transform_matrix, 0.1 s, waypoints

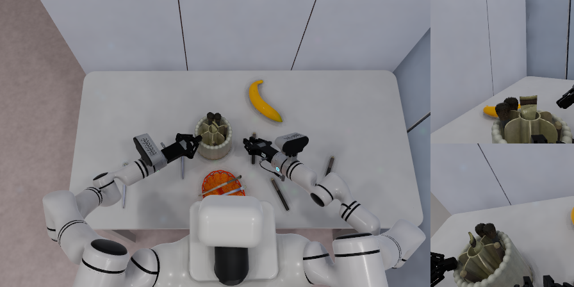R 402 -95 112, 65 54 -54, 36 -84 -40, 20. L 411 66 126, 53 -81 -25, -84 -54 0, 0. Camera -35 30 1269, 35 -1 -94, -3 -100 0
right matrix: 0.669 0.359 0.651 0.402 -0.070 -0.842 0.536 -0.095 0.740 -0.404 -0.538 0.112; gripper: 0.020
left matrix: 0.135 -0.838 0.528 0.411 -0.210 -0.545 -0.812 0.066 0.968 -0.001 -0.250 0.126; gripper: 0.000

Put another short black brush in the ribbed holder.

right matrix: 0.949 0.009 0.315 0.401 -0.073 -0.966 0.250 -0.126 0.306 -0.260 -0.916 0.076
left matrix: 0.142 -0.833 0.535 0.411 -0.207 -0.554 -0.806 0.066 0.968 0.004 -0.251 0.126
